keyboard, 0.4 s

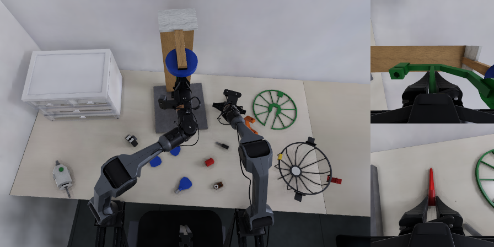R 244 1070 529, 15 81 56, 96 0 -26, 16. L -4 724 486, -10 -1 99, 1 -100 -1, 10. Camera 1088, 2 93 37, 100 -2 0

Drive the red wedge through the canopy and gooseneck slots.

R> a1 r36 w4 i1 q2 l1 x16 L> x10
